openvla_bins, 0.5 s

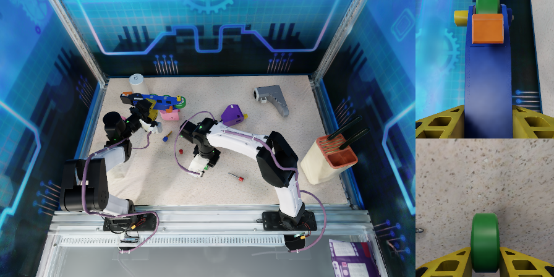R -1 95 951, 2 49 87, -88 -41 26, 20. L -208 -129 909, 63 -67 40, 3 53 85, 33. Camera 951, -2 -49 -87

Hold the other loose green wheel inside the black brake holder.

133 123 123 140 105 136 17 132 133 133 101 123 116 52
